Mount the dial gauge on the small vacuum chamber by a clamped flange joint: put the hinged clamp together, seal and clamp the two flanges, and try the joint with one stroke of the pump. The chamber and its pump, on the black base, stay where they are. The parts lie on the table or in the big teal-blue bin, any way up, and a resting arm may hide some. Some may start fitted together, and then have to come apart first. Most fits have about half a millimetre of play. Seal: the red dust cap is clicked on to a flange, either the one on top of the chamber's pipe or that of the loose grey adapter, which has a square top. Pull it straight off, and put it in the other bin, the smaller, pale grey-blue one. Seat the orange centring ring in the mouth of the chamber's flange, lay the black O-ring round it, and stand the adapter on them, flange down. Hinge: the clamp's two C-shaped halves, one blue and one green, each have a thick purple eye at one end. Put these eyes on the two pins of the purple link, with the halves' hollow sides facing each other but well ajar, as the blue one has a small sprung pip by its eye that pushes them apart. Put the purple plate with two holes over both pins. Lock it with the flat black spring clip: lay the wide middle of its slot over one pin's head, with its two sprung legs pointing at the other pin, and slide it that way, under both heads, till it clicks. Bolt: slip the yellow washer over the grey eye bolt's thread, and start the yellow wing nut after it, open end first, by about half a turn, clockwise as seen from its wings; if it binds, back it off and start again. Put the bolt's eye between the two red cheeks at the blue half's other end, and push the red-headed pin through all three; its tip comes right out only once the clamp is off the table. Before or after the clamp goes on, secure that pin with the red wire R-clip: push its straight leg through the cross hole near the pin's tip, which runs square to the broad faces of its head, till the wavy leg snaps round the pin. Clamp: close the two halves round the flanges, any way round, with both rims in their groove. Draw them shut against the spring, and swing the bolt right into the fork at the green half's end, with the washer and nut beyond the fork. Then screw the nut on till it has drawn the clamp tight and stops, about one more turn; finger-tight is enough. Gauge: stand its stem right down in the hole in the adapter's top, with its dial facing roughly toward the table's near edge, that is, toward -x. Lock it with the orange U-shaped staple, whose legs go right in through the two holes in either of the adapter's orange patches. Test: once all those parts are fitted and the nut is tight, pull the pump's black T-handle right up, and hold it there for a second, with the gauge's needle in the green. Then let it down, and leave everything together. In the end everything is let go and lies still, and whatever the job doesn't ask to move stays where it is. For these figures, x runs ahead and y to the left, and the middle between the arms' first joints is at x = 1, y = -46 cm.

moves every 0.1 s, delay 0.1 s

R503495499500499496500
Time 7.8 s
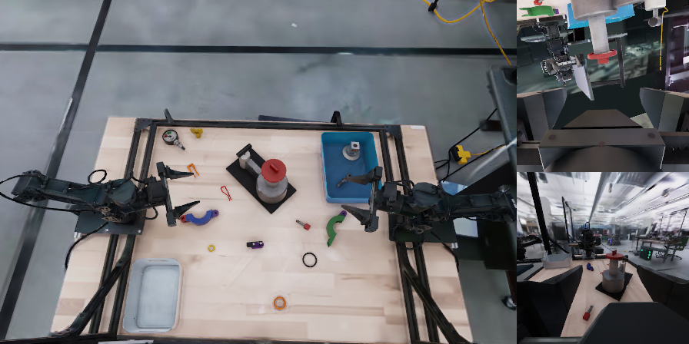C565 R558704333402497521521497598080 L456711338596508528474482595080

R506491497499499492500
R508489496498498490500
R507490497498498492500
R507490498499499491500
R507490497499499490500
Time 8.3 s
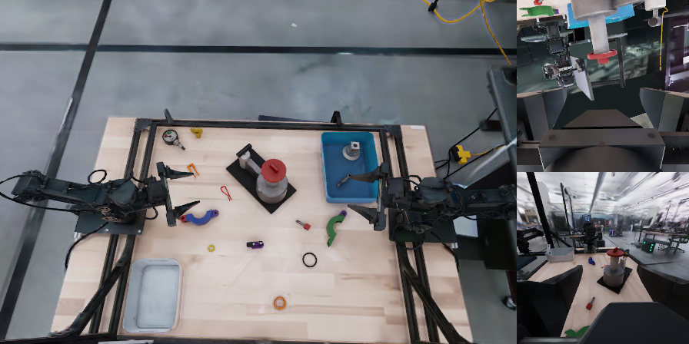C565 R562700331402512518518496598080 L456711338596508528474482595080

R508488497499499490500
R507491497499498492500
R507490497499498492500
R508490497498499490500
R508489496498498490500
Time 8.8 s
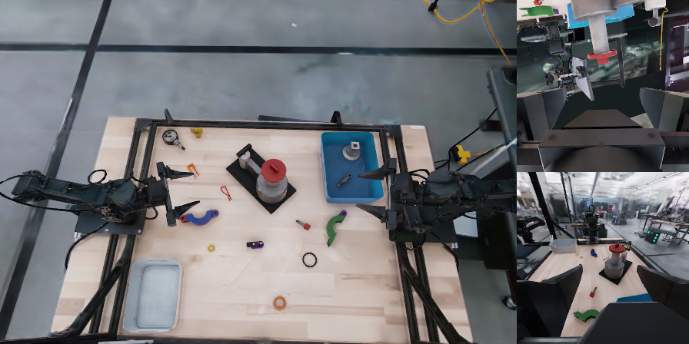C565 R565695330405526516515496599080 L456711338596508528474482595080

R507491498499499491500
R507490497499499491500
R508489497499498491500
R508489497499498490500
R507491496499498491500
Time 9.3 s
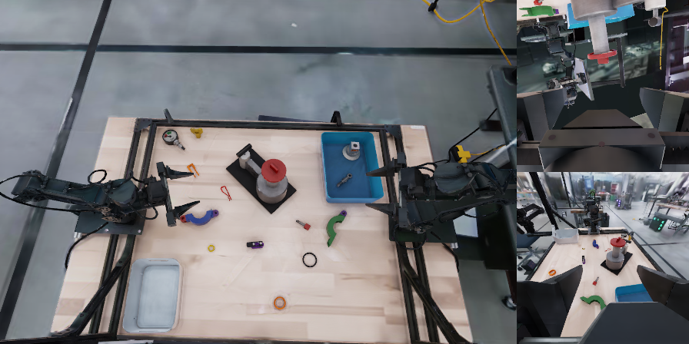C565 R570689328411543511511496599080 L456711338596508528474482595080

R507491497499499491500
R508490498498499491500
R509489497498498490500
R508490496499498491500
R508490496499498491500
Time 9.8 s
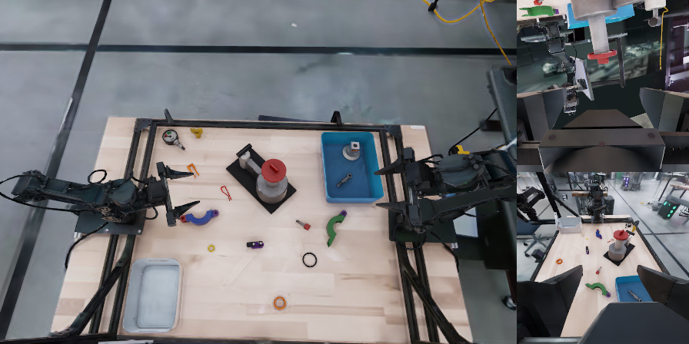C565 R574684326418557508507497600080 L456711338596508528474482595080

R508489497499499491500
R508489497498499490500
R507490497499499491500
R507490497499499491500
R508490496499498491500
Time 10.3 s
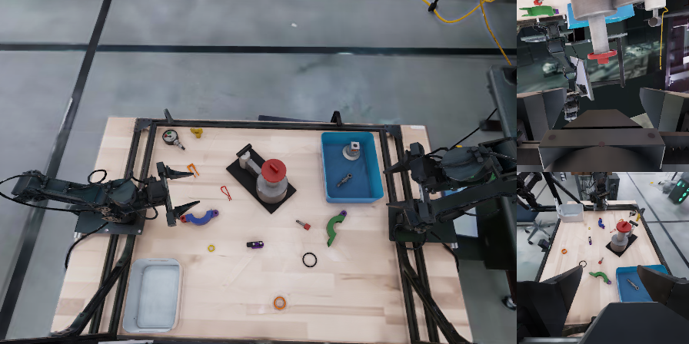C565 R578679325427568505505498600080 L456711338596508528474482595080

R509489497498498491500
R508490497498498491500
R504495498499499495500
hold
hold
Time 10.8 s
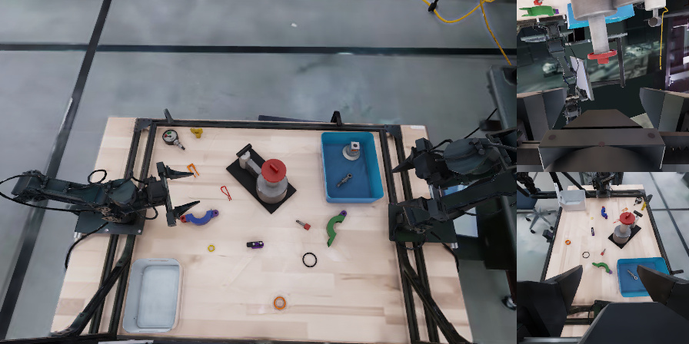C565 R582675323436577502502499600080 L456711338596508528474482595080

hold
hold
R500500500500500500460
R500500500500500500460
R500500500500500500460
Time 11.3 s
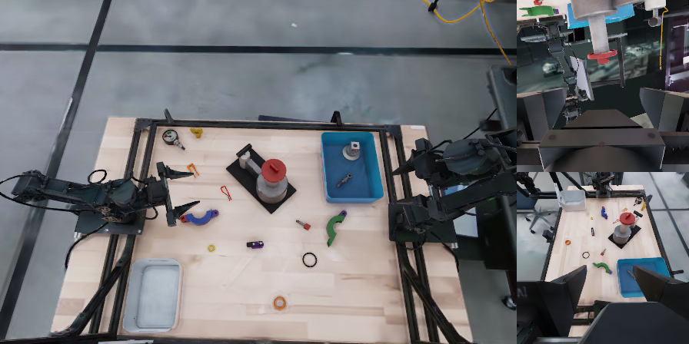C565 R582675323436577502502499600047 L456711338596508528474482595080

R500500500500500500460
R500500500500500500465
R500500500500500500482
hold
hold
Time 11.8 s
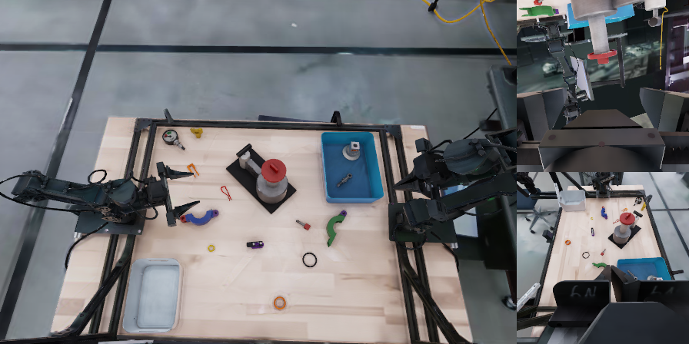C565 R582675323436577502502499600000 L456711338596508528474482595080

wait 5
R493501499
R473503499501499498500
R448507503501497497500
R427515513501496496500
R416524528500495498500
R417533546500495499500
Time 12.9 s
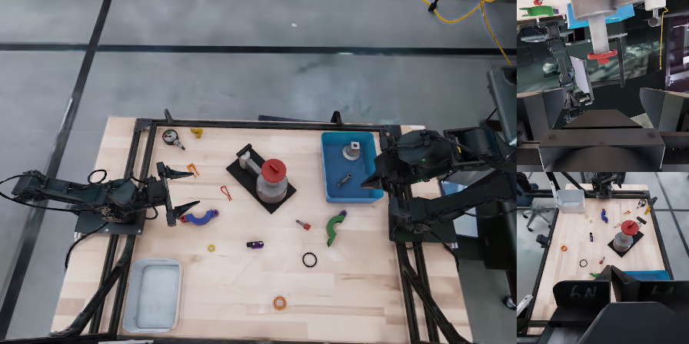C565 R554681329440580501499498600000 L456711338596508528474482595080

R426540560500495501500
R443540565500496503500
R461536558500496503500
R480524538500498502500
R493510515
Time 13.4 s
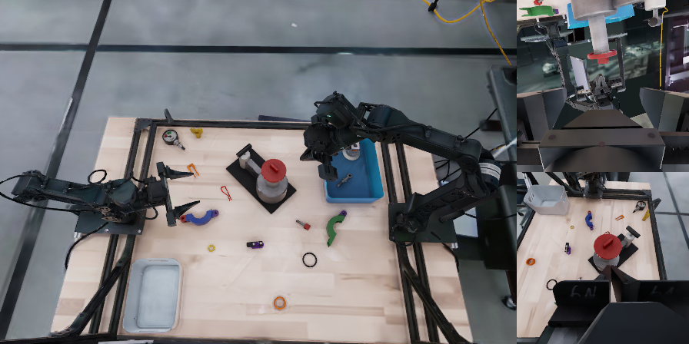C565 R530699355439579496492499600000 L456711338596508528474482595080

R498502502
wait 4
L500499500
L501496501499499501500
L502492502498498502500
L503488503497498504500
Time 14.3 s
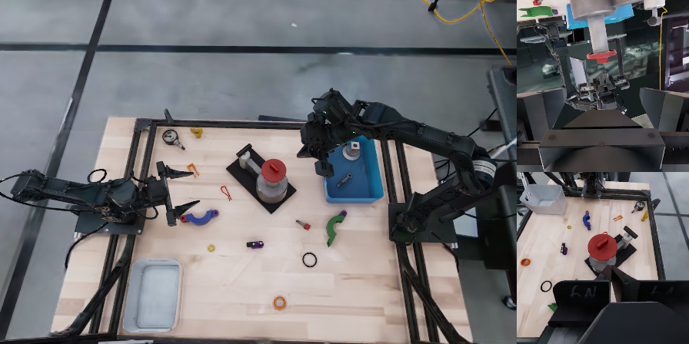C565 R528700357438579496492499600000 L456710338595509529473482594080

L505485503495497505500
L508483504494496506500
L512481504494496506500
L515480506494495507500
L520479506493494507500
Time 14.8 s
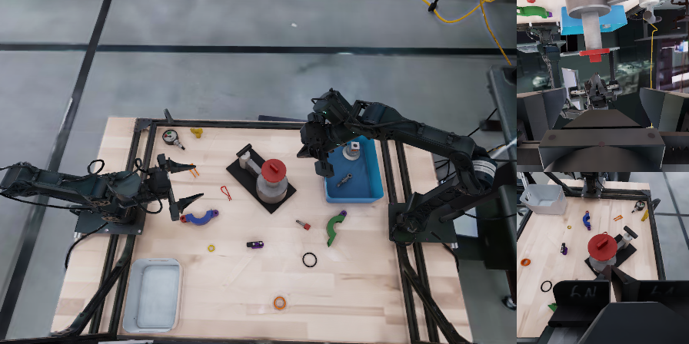C565 R528700357438579496492499600000 L461701341591522535468487594080

L524480506492493507500
L528482507492492507500
L531486507492492508500
L535489508492492508500
L538492509492491508500
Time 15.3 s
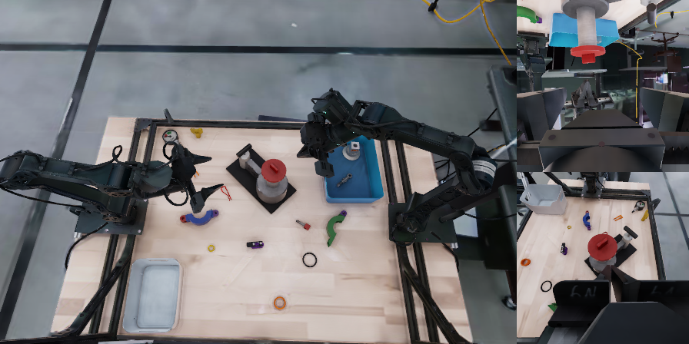C565 R528700357438579496492499600000 L476694344581541542457494590080

L539497510493491508500
L540502510493491508500
L539506511493491507500
L537509511494491506500
L535513511495491506500
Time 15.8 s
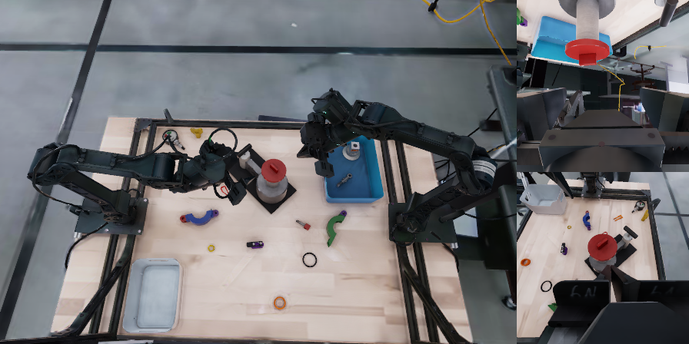C565 R528700357438579496492499600000 L495696349567556549443497582080

L532516510495492506500
L528516510496493505500
L523515509497494503500
L518513507497495503500
L513510505498496502500
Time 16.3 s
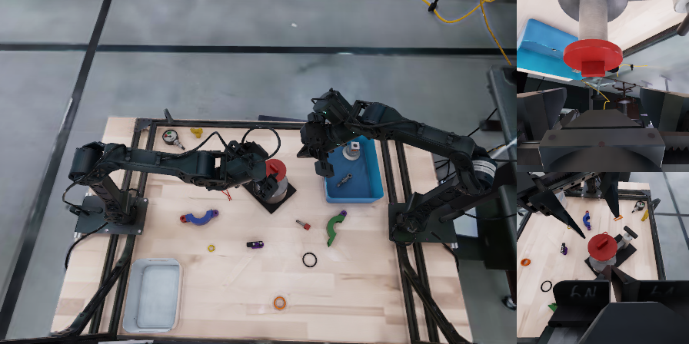C565 R528700357438579496492499600000 L507703353557563552435496576080

L508506503499497501500
L503503501
hold
hold
hold
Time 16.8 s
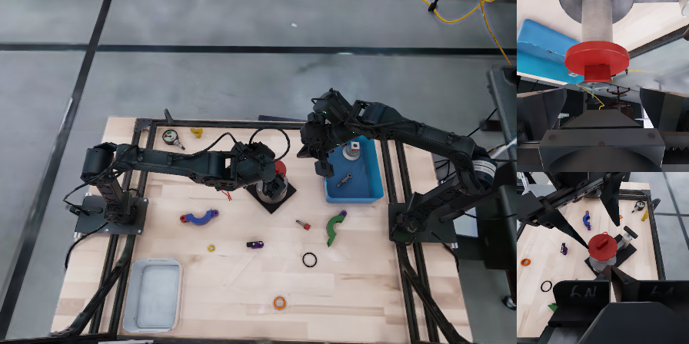C565 R528700357438579496492499600000 L510705354554565554432496573080

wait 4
L501500500500500500466
L501500500500500500466
L500500501500500500478
L500500500500500500495
hold
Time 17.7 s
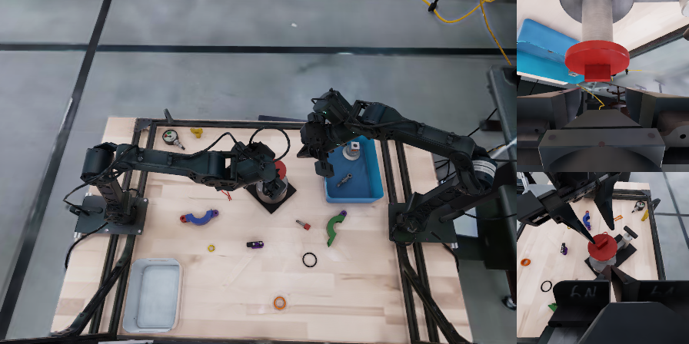C565 R528700357438579496492499600000 L510705354554565554432496573047

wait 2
L501503500
L502504501
L502505501499501500500
L502505501
L502505500
L502504500
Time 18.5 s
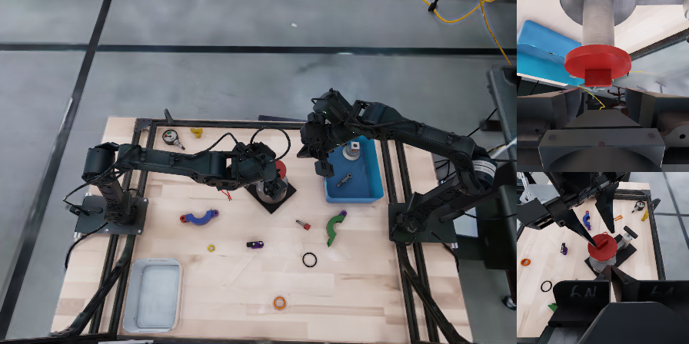C565 R528700357438579496492499600000 L511707354555565553432498573047

L502504500500501499500
L502505501
L502505501
L502504501499500499500
L502505501
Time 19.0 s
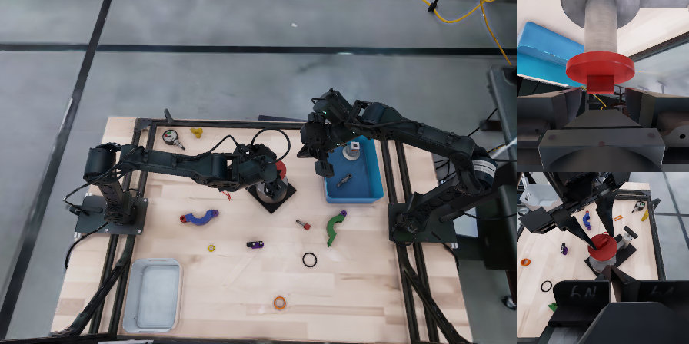C565 R528700357438579496492499600000 L512710354556565552433499574047

L502505501
L501504500
L501503501
hold
hold
